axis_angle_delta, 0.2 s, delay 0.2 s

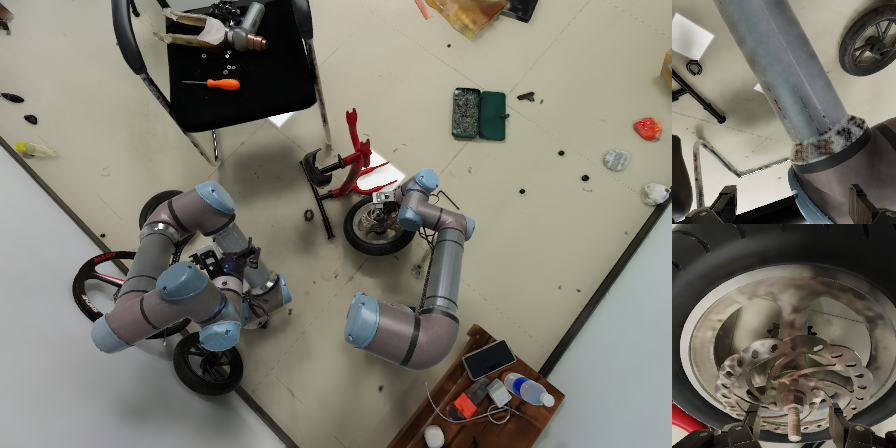R 418 -194 146, -15 40 -90, -88 36 30, 58. L 224 238 499, 73 26 -63, -11 95 28, 88. Camera 109 -94 1334, 21 6 -98, 8 -100 -4

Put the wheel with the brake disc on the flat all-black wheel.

right position: -0.1 0.0 -0.1; gripper: 0.7
left position: 0.0 0.0 0.0; rotation: -0.84 -0.53 0.09 0.1
